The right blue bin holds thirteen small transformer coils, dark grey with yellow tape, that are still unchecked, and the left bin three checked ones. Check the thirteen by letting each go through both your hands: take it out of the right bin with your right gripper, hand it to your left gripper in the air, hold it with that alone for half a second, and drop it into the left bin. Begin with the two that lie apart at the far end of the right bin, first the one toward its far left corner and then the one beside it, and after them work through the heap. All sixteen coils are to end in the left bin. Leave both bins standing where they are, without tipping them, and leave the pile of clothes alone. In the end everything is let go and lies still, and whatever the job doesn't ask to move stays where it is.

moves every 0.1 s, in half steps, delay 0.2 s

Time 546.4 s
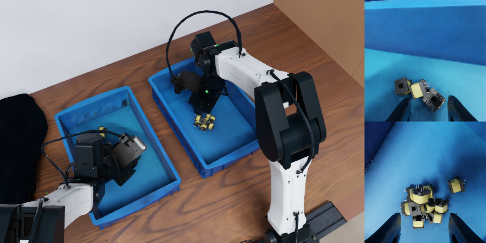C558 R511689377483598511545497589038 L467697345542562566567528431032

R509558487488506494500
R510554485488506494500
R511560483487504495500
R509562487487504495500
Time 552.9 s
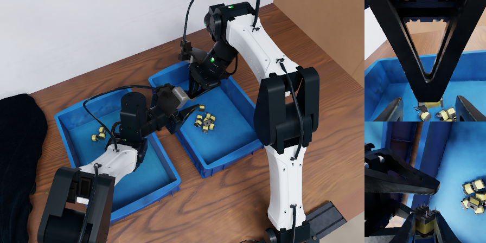C558 R505668373454587483565546560013 L507672373578515560558516420046

hold
hold
L500500500500500500464
L501500498500500500464
L500500500500500500483
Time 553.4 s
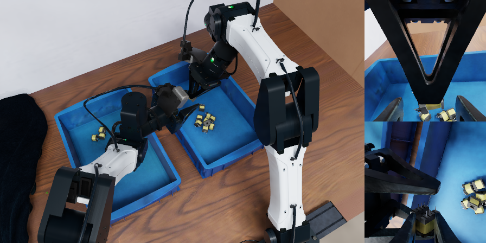C558 R505668373454587483565546560013 L507672373578515560558516420037

L498500499500498500495
L498500499502498501495
L498500499500498500495
L498500499500500500504
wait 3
R500500500498500499518 L498502499
R500500500498500499518
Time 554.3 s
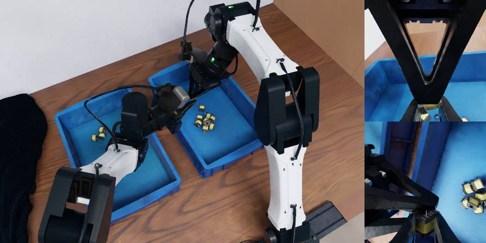C558 R505668373454587483565546560013 L508672373578515560558516420016

R504490505500500500510 L489510499
R509480509 L483516498500498500500
R518486523511488497500 L465518480495496509500
R524496540522474493500 L444518464489490517500
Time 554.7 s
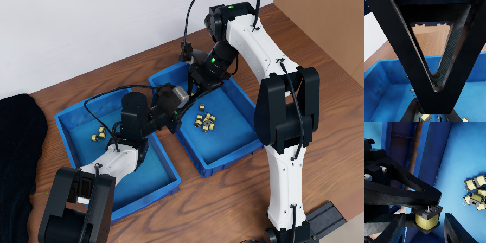C558 R506667371455587481566547559030 L507672373578514561559517421016

R523518546525466491500 L423494458490488520500
R523534546524462488500 L413442464503488520500
R520534540522466489500 L421430470509490518500
R515534540523466490500 L422444473509492518500
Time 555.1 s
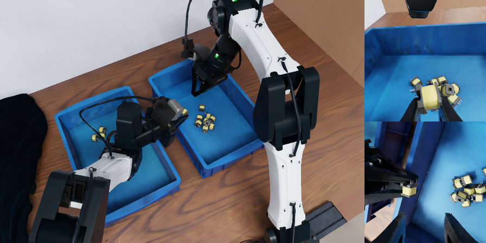C558 R509667375459590483560541569030 L500681366574528561561511421016

R512534542523466490500 L419462469505494521500
R508534540523468490500 L420470472503494520500
R507540539523468490500 L416474479503494520500
R507542539522466489500 L414478483505494521500
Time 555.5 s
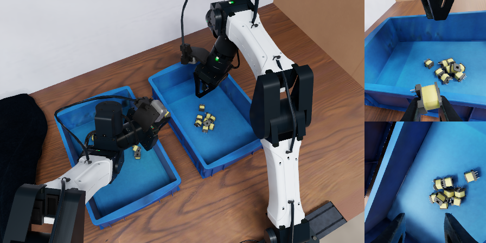C558 R512672378467593485550531581030 L488677361568537564564514424016

R508546529517468489500 L421482484504494518500
R505556525516466486500 L422498489503494520500
R504556522516466486500 L427512493503494520500
R502554517514466487500 L435516495503496520500
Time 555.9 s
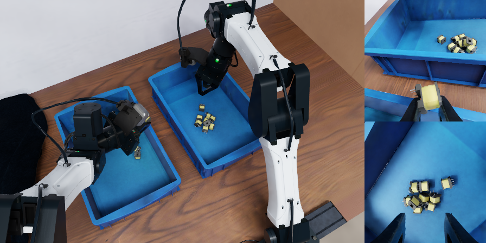C558 R514677384473596493539518590030 L475679359561545565566517427016

R498556512514466487500 L443532497499494520500
R497556510514466487500 L454544498497494519500
R497550505512468486500 L461552498495494518500
R495534504508474489500 L469554495493496514500
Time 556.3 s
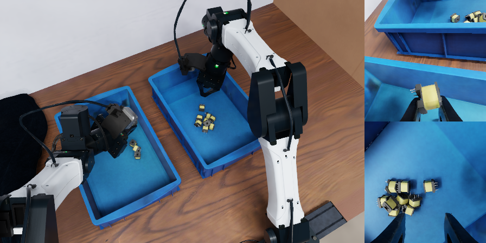C558 R515684387479598498526507596030 L466683359554551567567522429016

R494524503506484492500 L476554494492496511500
R492522503505490496500 L482548495492496511500
R494524499500494496500 L486546493493498510500
R491518500 L490540493494498508500
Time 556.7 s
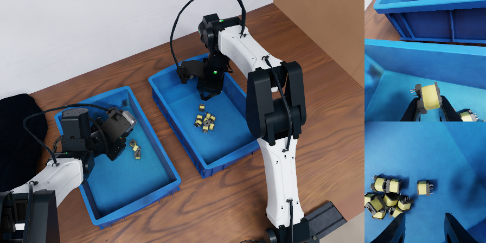C558 R515689388483599501516502599030 L463689359548556568568526431016

R490516502 L495536493494500508500
R488518501 L497534492495500506500
R489520499 L499534493495500506500
R489522499 L499534493495500506500
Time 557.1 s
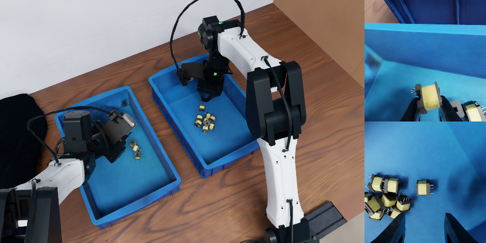C558 R516690388484599501515502599030 L461693360544559568568527432016

R489520499 L499530493495500506500
R489516499 L502524492
R489516499 L505518491
R488514501 L507516490
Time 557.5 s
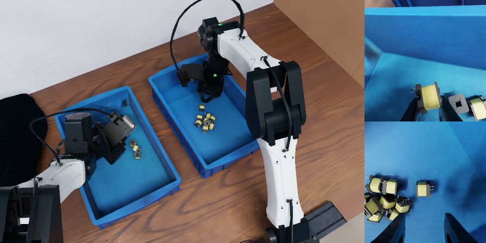C558 R516691388484599501515502599030 L459696360541561568569528433016

R488514501 L507516490
R488514501 L509516491
R491512500 L507516490
R495510502 L506514492
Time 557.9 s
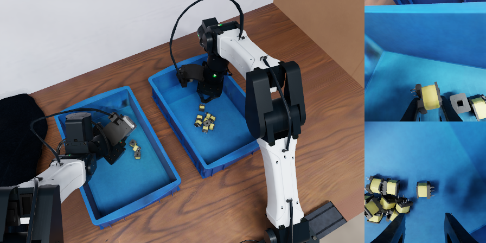C558 R515691388484599501514502599030 L459696360540561568569528433016

R499504502 L505508494
L504502497
L504500497
hold
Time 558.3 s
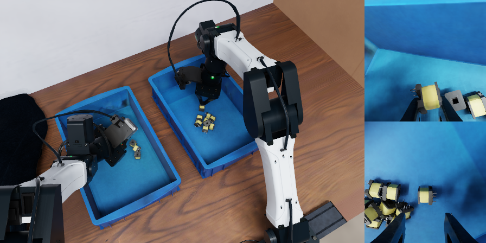C558 R515693388485599500513502599030 L460698359541562567568528432016

hold
R499524497497500501500 L503500499499502497517
R498546495 L503500499499502497517
R500562487492500498500 L503500499501502498511
R501550480490500497500
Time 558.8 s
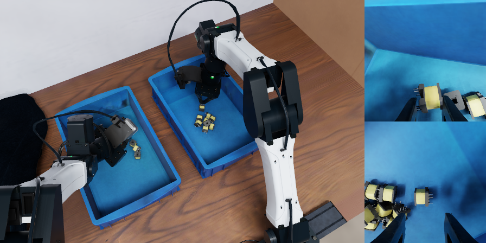C558 R514694389484599502513500599030 L460698359541562567568528432026

R501540485492500498500
R500532491
R500534491
R502534488
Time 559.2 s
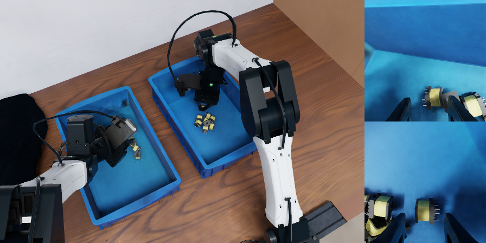C558 R514701388485599499513503599030 L460698358542562566567527431032

R502528488
R502510492497500501500
R500498496499500502500
R498492499502500501500
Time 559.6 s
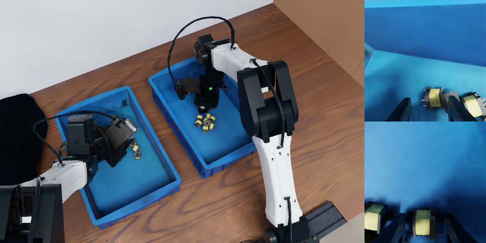C558 R514705387485599499513503599030 L460698358542562566567528431032

R497486501
R497486501504500502500
R497486501
R498486499
R499486497
R499486497
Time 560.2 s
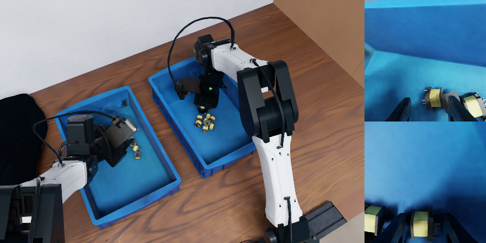C558 R514706388485599500513502599030 L460698359542562566567528431032

R498486499
R498484499
R498486499
R499486502
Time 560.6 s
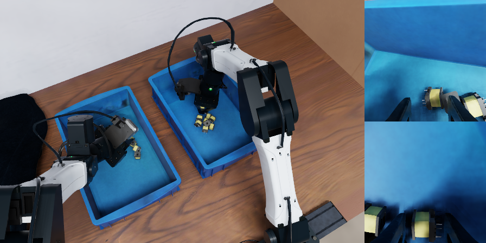C558 R514706387485599499513503599030 L460698358542562566567528431032

R498488504
R499492502
hold
hold
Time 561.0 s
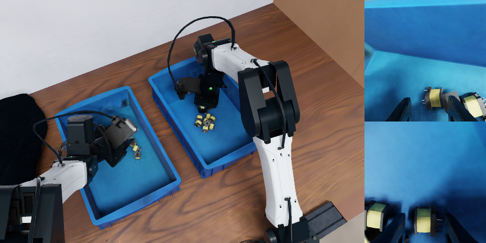C558 R514704387485599500513502599030 L460698358542562566567528431032

hold
hold
R500500500499502502479 L500500500500500500514
R500500500499502502479 L500498500500500500514
R500500500500500500490 L500500500500500500507
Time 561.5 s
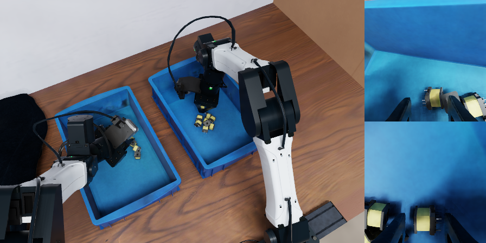C558 R514704387485599501513501599025 L460698358542562566567528431036

R500500500500500500495
R500500500499500502495
R500500500500500500495
R504482500491514504505
R511462501484528510500
R506436505481540515500 L503466499505504491500
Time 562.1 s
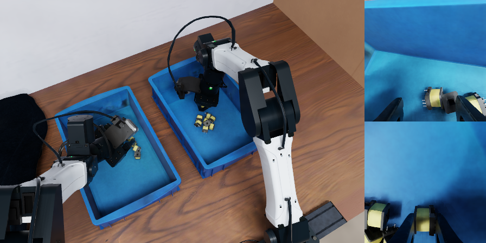C558 R514704387484599500513502599015 L460698358542562566567528431046

R502422513482546518500 L507434499509508482500
R493418501479550518500 L535404498514514473500
R482418491479550518500 L552376500519516467500
R471418478479550518500 L574360505523516465500
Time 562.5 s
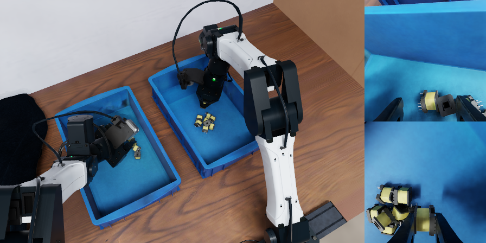C558 R515694384479597491528515595015 L462697358546560565566525429046

R463412472481550519500 L593360503523516465500
R464414474484546519500 L601388501518516466500
R467424476485542517500 L600408502512516468500
R468440479484536514500 L583424505509512473500
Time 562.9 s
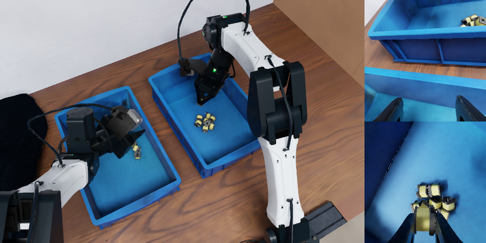C558 R512682379469594484547530583015 L472682360559544567564524427046

R469448477482536513500 L578438516509510473500
R470450475482534513500 L581448526511510474500
R472452476484532514500 L578462532506510476500
R481468481486524509500 L573484533503510477500
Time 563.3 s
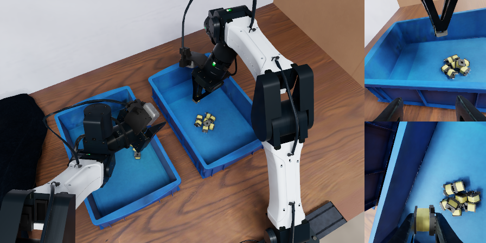C558 R508673375460590483559539570015 L486673361569531565561522424046

R487486486488514505500 L562484537505508478500
R491500491490508502500 L553486537504506479500
R495506493493504501500 L544484532503506481500
R494506495493502501500 L529480522502504488500
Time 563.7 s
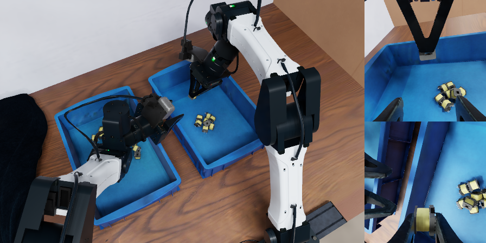C558 R506667373454588485565544562015 L498673366575520562559520422046

R496506495 L524480519500502491500
R495504497 L523476521501500494500
R497506501 L525478522
R497506501 L523484521
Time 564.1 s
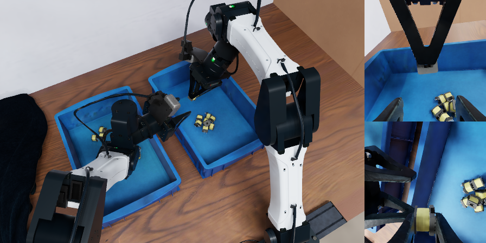C558 R505667373454587483565546560015 L502674369578516561559517421046

R499506502 L518488521
R499506502 L516488522
R501506503 L515486523
R501506503 L513484523
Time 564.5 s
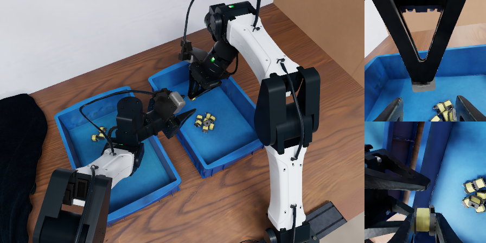C558 R505667372454587483565547560015 L505673370579515560557517420046

R499506502 L509484518
R499504502 L503486515
R501504503 L502486514
R499500502 L501486516501494498500
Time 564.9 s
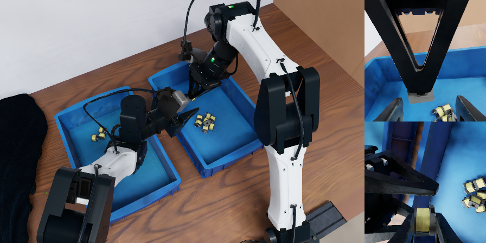C558 R505667372454587482565547560015 L507674371579515559556517419046

L502486514501494498500
L501488512
L501492507
L500496504
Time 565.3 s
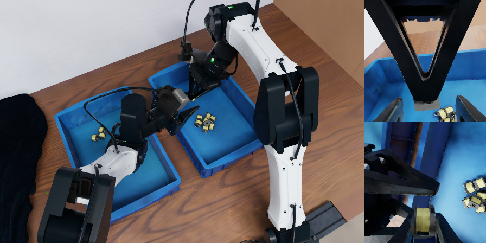C558 R505668372454587482565547559015 L507672372579515560558517420046

hold
hold
hold
hold
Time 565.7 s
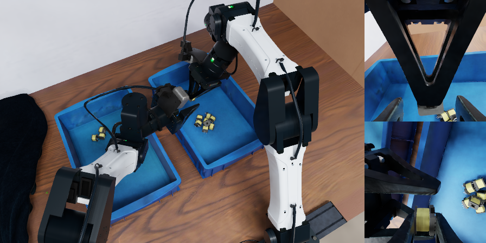C558 R505668373454587482565547560015 L507672373578514561559517421046

L500500500500502500464
L501500498500502500464
L501500498500500500483
hold
hold
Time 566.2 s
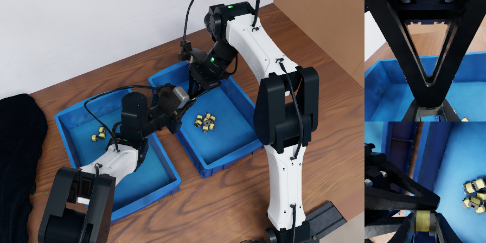C558 R505668373454587482565547560015 L507672373578514561559517421014

hold
L501500498500500500505
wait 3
R502500501500500500524 L498502499
R502500501500500500524
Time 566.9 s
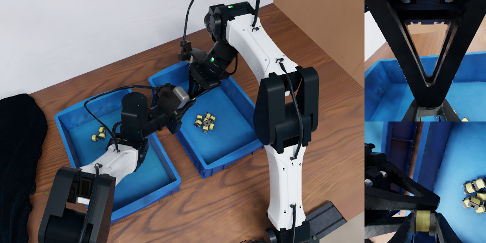C558 R505668373454587482565547560015 L507672373578514561559517421014

R509490505502502501513 L492508498
R516480508 L485516499
R528490515511512492500 L462516482495494509500
R537506524520522483500 L444516464489490517500
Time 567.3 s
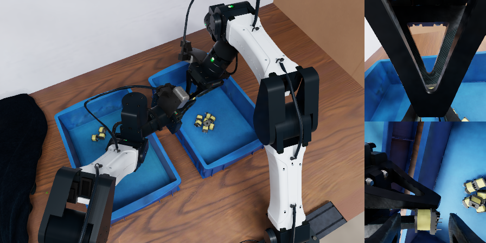C558 R505667372454587482565547559038 L507672373578514561559517421014

R545526512521530477500 L426496452490488520500
R549526496520532474500 L414440457505486521500
R543518491516530477500 L420428467510488519500
R542524488516530477500 L423440462509490518500
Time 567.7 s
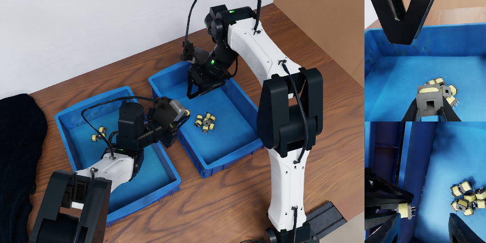C558 R507671375458590493572538558038 L502681365574528561560511421014

R536532487517530475500 L424458456506490519500
R532532483516528477500 L425466454504490518500
R531532484516528477500 L425472454505490521500
R532534485519530476500 L424478451505490521500
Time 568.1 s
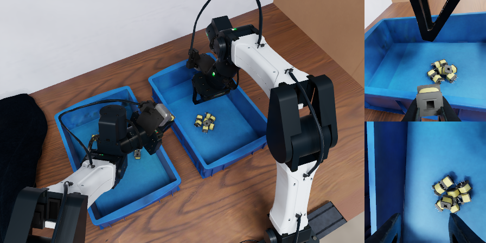C558 R511677375466594507582526551038 L491677358568536563563514424014

R530530486518530478500 L428482456503492520500
R530532486519532476500 L432498458503492520500
R530532491522534475500 L434512459502492522500
R530528491521532477500 L442520461501492521500
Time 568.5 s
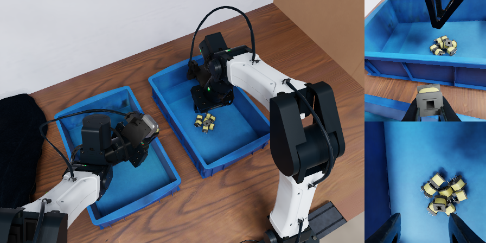C558 R512684373476595518589514543038 L481678350562545565565517426014

R531524492514524482500 L451530468501492521500
R529516497511518488500 L463530476503492520500
R525512500508512493500 L469530482503492520500
R522506498507508495500 L473514491506494514500
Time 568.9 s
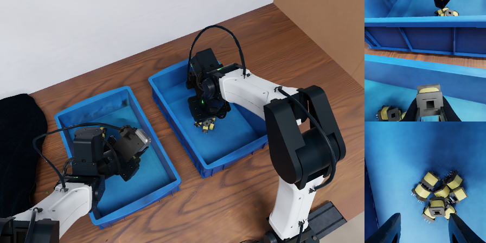C558 R513691372486595526594504534038 L475686343555554564566519427014

R518502496505506494500 L479512496504494513500
R518500496505506496500 L485514499502496513500
R515498497505504496500 L488518498501496512500
R515498497505504496500 L488522496500496509500
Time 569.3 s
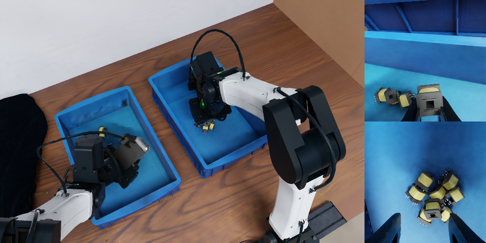C558 R514693372488595528595503532038 L472691341549558566567523430014

R515498497505504496500 L491526495498498508500
R513494498505504496500 L495530493496498507500
R509490500 L497528494498500508500
R505490503 L497526494498500508500
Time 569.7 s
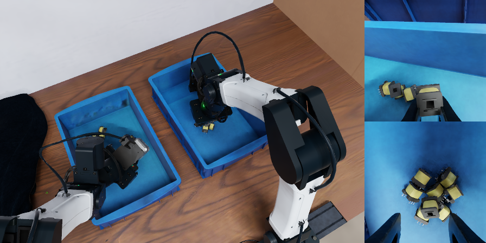C558 R515694372489595528595502532038 L470693342545559567568526432014

R502496501 L497522494499500506500
L497514494
L497510494
L498508495
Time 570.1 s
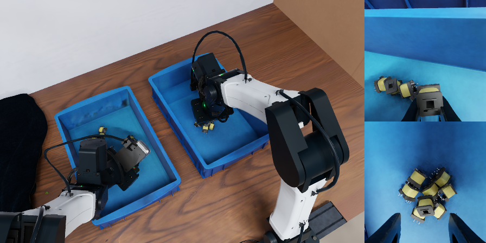C558 R516692372491595530595500530038 L470696342542561567568527432014

L498508495
L498508495
L498506495
L499504497
